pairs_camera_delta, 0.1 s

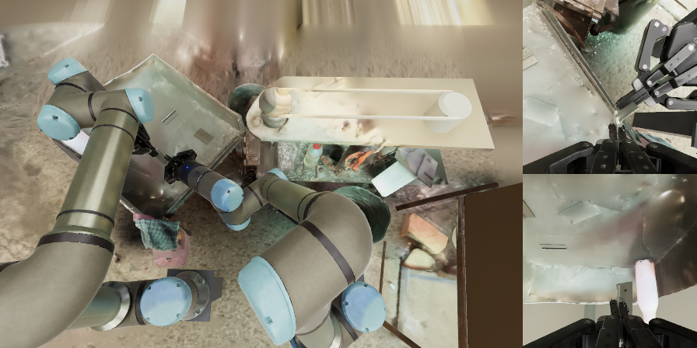R -301 -48 855, -72 -35 60, -59 76 -28, 2. L -347 -68 842, 35 55 76, 22 74 -63, 3. Camera 1461, -1 -35 -94

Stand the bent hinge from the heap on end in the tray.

R: rotation rx=-0.1 ry=+0.0 rz=+0.0 grip=-2 | L: position x=+0 y=+4 z=-1 rotation rx=-2.5 ry=-3.2 rz=-4.7 grip=-3
